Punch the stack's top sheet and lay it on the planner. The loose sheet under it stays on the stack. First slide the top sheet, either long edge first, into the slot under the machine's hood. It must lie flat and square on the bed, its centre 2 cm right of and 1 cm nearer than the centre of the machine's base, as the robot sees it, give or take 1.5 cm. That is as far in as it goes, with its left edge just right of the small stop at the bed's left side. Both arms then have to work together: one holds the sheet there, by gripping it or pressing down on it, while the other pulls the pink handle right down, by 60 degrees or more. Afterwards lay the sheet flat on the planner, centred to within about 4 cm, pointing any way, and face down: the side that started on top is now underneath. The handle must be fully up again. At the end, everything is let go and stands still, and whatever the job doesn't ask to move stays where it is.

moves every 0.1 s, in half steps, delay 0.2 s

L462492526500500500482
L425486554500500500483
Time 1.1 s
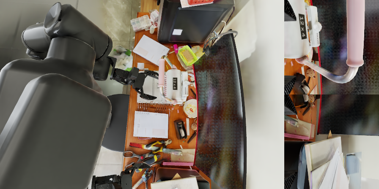C580 R515689178597526500500498400106e385623182 L527690291593525474474497404104e401621322

L407492570504502502470e479428571
L411496572508504503477e491430583
L424502566518514502476
L435506569526520501484
L454512577538528498485
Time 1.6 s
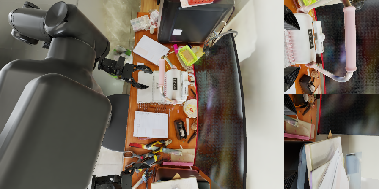C580 R515689178597526500500498400106e385623182 L508687307592527470468505405068e400610334

L464518580546532497490e522470560
L472518583550534497489e526474558
L474518581552536497492
L477518585552536495490
L479518587552536495493
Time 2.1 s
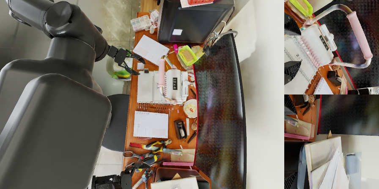C580 R515689178597526500500498400106e385623182 L499691325581540457442542430051e404602346

L479518587552536497490
L479516585552536495492
L479514585552536495489
L481514584552536495492
L483514584552536495490
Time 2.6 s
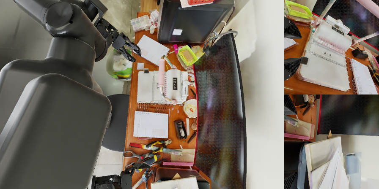C580 R515689178597526500500498400106e385623182 L492697345568558454429567479038e408598353

L481514584552534495493
L483514584548534495491
L486514582546534495493
L495524587536524496493
L499534589524514498500
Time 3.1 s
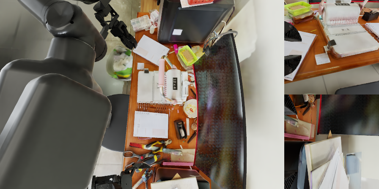C580 R515689178597526500500498400106e385623182 L487702366557573463433568531026e415597358

L508546596512506499500
L512554597
L510536559
L504514518
L498504500
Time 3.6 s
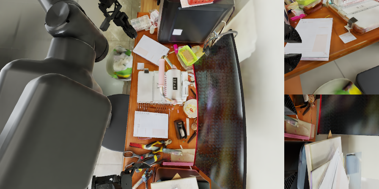C580 R515689178597526500500498400106e385623182 L489711386556576467436566540023e425600365

hold
hold
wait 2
L514522499505502510500
L526542497510502519500
L530528495507502511500
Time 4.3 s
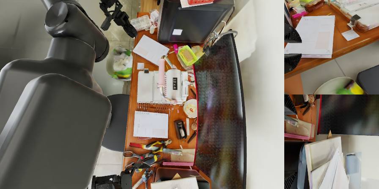C580 R515689178597526500500498400106e385623182 L488714386553578468433562541023e428602366

L523522494505502508500
L516528498507500509500
L522524498505500508500
L514516497503500506500
L508514499
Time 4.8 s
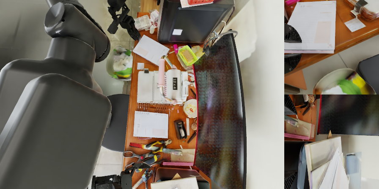C580 R515689178597526500500498400106e385623182 L494721385544585473427552545023e432605366

L504516500
L504516500
L504514502
L502512502
L502510502
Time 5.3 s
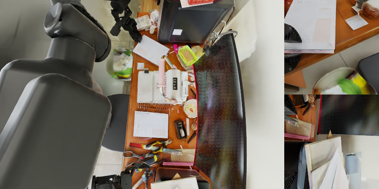C580 R515689178597526500500498400106e385623182 L495725385543586473427551545023e434608366

L502508502
L502508502
L500506502
L498506502
L496504502
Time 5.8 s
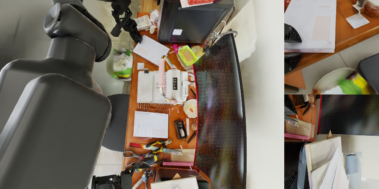C580 R515689178597526500500498400106e385623182 L496726385544585473427552545023e434609365

L496504502
L496504502
L496504502
L496504502
L496504502
L496504502
L496504502
L496504502
L496504502
L496504502
L489504489502494502500
L480504478502486502500
L472504467500482500500
L466504463500484502500
L466504465500484504500
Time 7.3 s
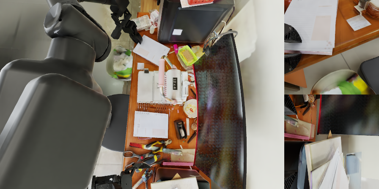C580 R515689178597526500500498400106e385623182 L494726381547585478424552538023e427609362

L466504465498484502500
L469492477498492500500
L475480491
L470474481495502488500
L461476458489502475500
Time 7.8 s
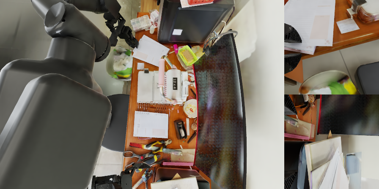C580 R515689178597526500500498400106e385623182 L489725375548586481420552531023e416608355

L438488440487502471500
L439492434487502467500
L463508450490500479500
L489522469495500492500
L509512487
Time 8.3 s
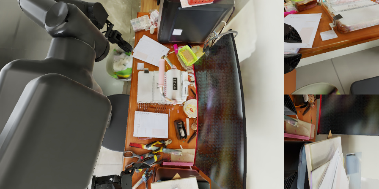C580 R515689178597526500500498400106e385623182 L478721362567569471437573527023e409607350

L504504498
hold
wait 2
L512504499
L522506496500496500500
L527506493
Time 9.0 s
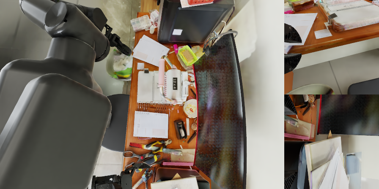C580 R515689178597526500500498400106e385623182 L480723360568567471438574526023e409610348

L527504489
L527502489
L527500489
L527498489
L527498487
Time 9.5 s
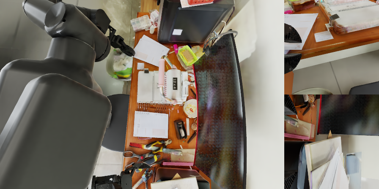C580 R515689178597526500500498400106e385623182 L486724359568567472438574525023e410612348

L517496492500500498487
L506494495500500498487
L500488498500500500481
L500482500500500500487
L498480502500500500494
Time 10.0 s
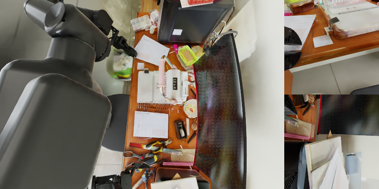C580 R515689178597526500500498400106e385623182 L489723357569567472438574525006e410612348

L496480500
L490456503497500488500
L483434506492500477500
L473430509490498477498
L473430513490498477498
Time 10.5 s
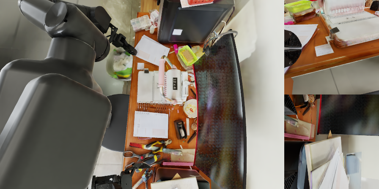C580 R515689178597526500500498400106e385623182 L489713357575559469446581523003e408607348

L473430513489500475499
L473432513489500475499
L475432511490500477500
L475430511492500477500
L483460508495500486500
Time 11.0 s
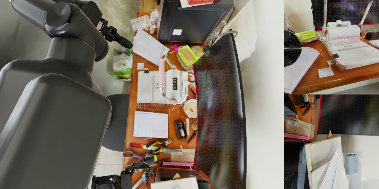C580 R515689178597526500500498400106e385623182 L483692359587533464470594512001e405602348

L491492507
hold
hold
hold
hold
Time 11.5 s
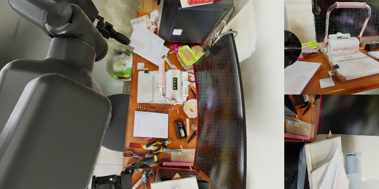C580 R515689178597526500500498400106e384623182 L482689360589529464473596511001e405600348

hold
hold
R482500518515494507494 L482482480500522498500
R464498538530488515494 L462464460498544496500
R453496547534486519489e477444432 L459464452498552500500
R452494545534486517491e484446425 L465470449500554500500
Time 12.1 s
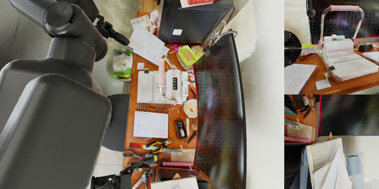C580 R511689182595531508504513401101e383618177 L477684355580527446478596515001e408597353

R451498551536482518488 L486480441500554500500
R451498551536484518492 L502492438502554502500
R452496545534484517489 L513496432502554500500
R452498545534486517492 L519500432502554500500
R454498543534486519489 L527506431502554502500
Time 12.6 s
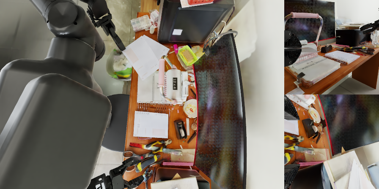C580 R499688195586539533513546412086e380607165 L476681340545528415487596525001e422592365

R454496545534484519492 L533510430502554502500
R459498546530484517489 L554522434502550500500
R463502550528484517492 L570534436504546500500
R472504555524484520488 L566550453508534499500
R480506558520482522491 L557562466508524499500e617530506
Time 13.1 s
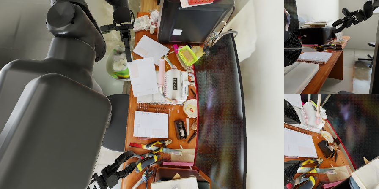C580 R488688207574540555513571431071e382604156 L488687324504532405499595532001e444595372

R490508563516482520487 L534574482510512501500e574540494
R497512565512480519491 L522578496514506501500
R503514572508480521487 L510570497514500501500
R512516573504478522490 L512560495514498499500
R520516578502476520486 L506554497514500499500
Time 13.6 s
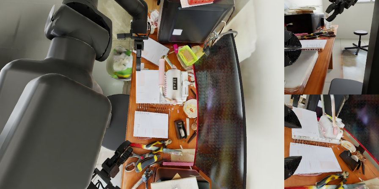C580 R485693221556546569506580441056e390610149 L495703321496542409502591542001e459604372

R528520578498476520490 L502552496514500499500
R530520579498476520486 L502530496508498499500
R532520579498476520490 L500510496
R532522579498476520486
R532522579498476520490
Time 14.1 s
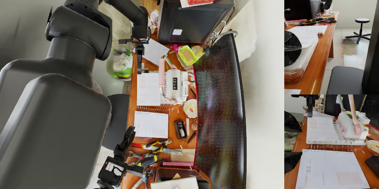C580 R489700243526557578500580441035e411632152 L495713321497550414502587550001e458610370

R530524579498476520486
R531524581498476520490
R523512548499486512494
R514502517
R500504498
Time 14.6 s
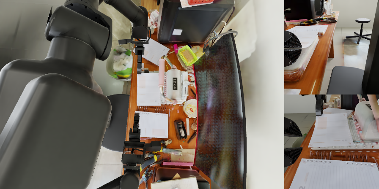C580 R494704260503561580498580440020e430647161 L495713321497550413502587550001e458610370

hold
hold
hold
L500500500500500500514
L500502500500500500508
L500502500500500500509
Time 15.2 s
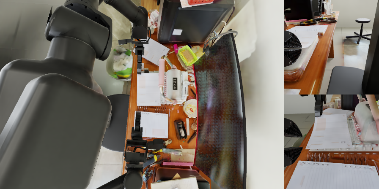C580 R494705259503561579497579439020e433648163 L495713321497550413502587550002e458610370

L500502500500500500505
L502494516
L501488532
R501516510 L499482544502496500500
R500532522 L497476547502492500500
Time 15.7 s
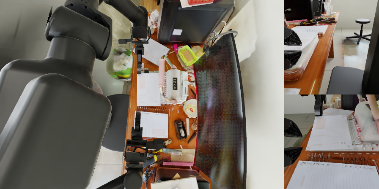C580 R494706260503561579498579439020e433648164 L495712324498550413501587550011e458606371

R501536528 L485464550502482502509
R503534528 L479454554504472502509
R505536528 L463448554504468504517
R504520518 L467466536502480502513
R502520518 L470460539502474502509
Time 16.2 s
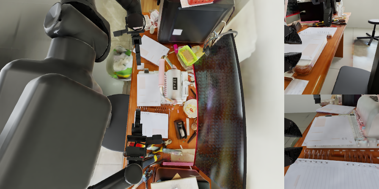C580 R494714265503561579498579439020e434649167 L493702335514551415492586550022e452595374

R505514512 L475442549502460500513
R503504508 L464432562504454502511
R504498502 L480458536504474500508
R504498502 L497486510502494500500
R504498502 L506496497
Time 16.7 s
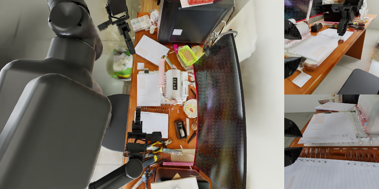C580 R494717267503561579497579439020e436650169 L485691346537554424476584548039e434585372

hold
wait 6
R501506510
R502512518500498500500
R498514522
R500514520500496502500
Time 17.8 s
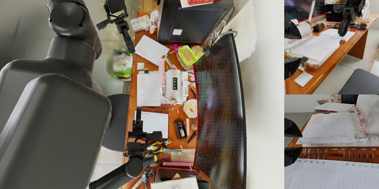C580 R495718269503561579498579439020e437651170 L486691346537553424477585548040e433584372

R497510514e518502500
R499508510e517500494
R497510508
R497510510
R497508508498498500500
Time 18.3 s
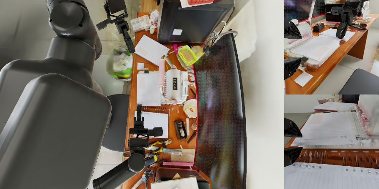C580 R495720273501561580498580439020e440651172 L486691346537553424477585548040e433584372

R497508508498498500495
R499510506500498500495e516500494
R498508502500498500493e513498491
R496506496498498500493
R496502498500500502494
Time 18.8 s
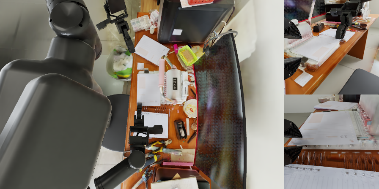C580 R495722275500561579499579439015e442651172 L486691346537553424477585548040e433584372

R496502498500500502495
R496504498500500500495
R498502498500500500495
R498502498498500500495
R498504498498500500495
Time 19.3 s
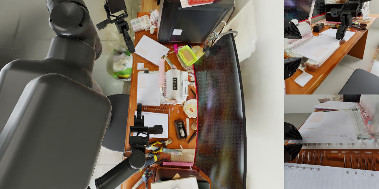C580 R495722275500560580498580440007e443651172 L486691346537553424477585548040e433584372

R498504498498500500495
R498504498500500500506
R498504498
R498504498
hold
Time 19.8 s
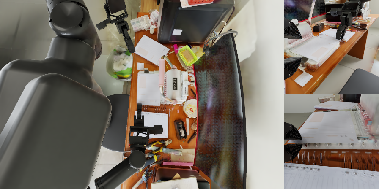C580 R495721275500560580498580440007e444651172 L486691346537553424477585548040e432583372

R520502496 L524468479493488511500
R542502494498504500500 L546438461484476524500
R559502492498506498500 L556424454483474526507
R567502491498508498500 L554424456483474526507
R568500493500508498500 L554424456483472526509
R566498493500506498506e546496497 L554426456483472526506
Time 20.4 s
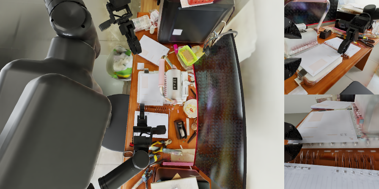C580 R503722274502561579496579439008e448651173 L499675336542551425450582528045e432577371

R546500493e537494490 L550428455483474526507
R524500496 L546432455485476526505
R506498499 L542444457490484519505
R504498500 L538454456493490513500
R504498500 L535464454497494506500
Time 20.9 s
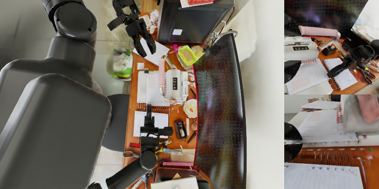C580 R510722274504561579495579439007e454651173 L512657324547550427430572505054e432569371

R504498500 L533470454
R504498500e509496487 L519484474
R504498500e509496487 L505496493
L498504504
L498504504
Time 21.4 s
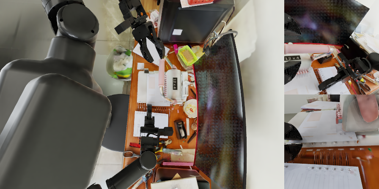C580 R511722273504561579495579439007e455651172 L518652316547550427429571503055e432566371

hold
hold
R502500502 L514516480500500500495
R506500501 L528530457500500500495
R506500499 L534532438498502498493
L534532438498502498493
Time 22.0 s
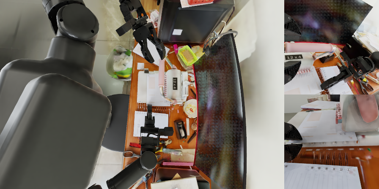C580 R511722273504561579495579439007e455651172 L521657312548551428429570503051e435568372

L516518462498502500493
L500504482498502500493
Re509496489 L474518499499500494493
Re511496487 L452534499499500490493
L452532501499500494493
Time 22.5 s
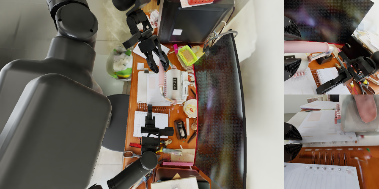C580 R512722273504561579495579439007e456650171 L521662306549549428432573503041e439572374

L454540503500500496493
L452548503499500492493
L458546504500500496493
L462548502500498496493
L460554502501500492493
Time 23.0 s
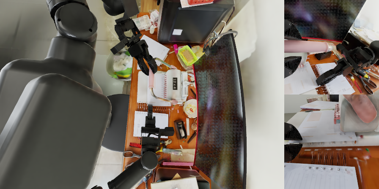C580 R512722273504561579495579439007e457650170 L511671306551545427436577503033e439575374

L462550502502500496493
Re507496489 L468552501500500496493
Re509496489 L468560501499500492493
L472554501499500494495
L476556500500502496495
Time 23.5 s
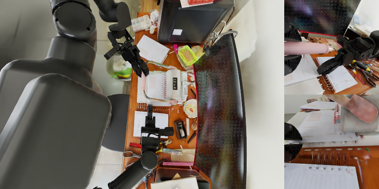C580 R512722273504561579495579439007e458650169 L503683307556541427443582502028e444581375

L476566500501502494506e561550504
L480556500e542544500
L484550500500502496500
L488554501499500492500
L492538501
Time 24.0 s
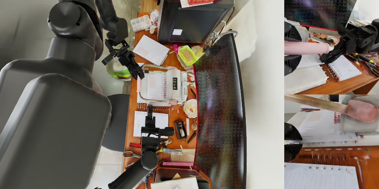C580 R512722273504561579495579439007e458649169 L498696307558537427447585502029e452591375

L496534500
L498534500500502496500
L498534500
Re507496491 L500520500
Re509496489 L500516500500498498500
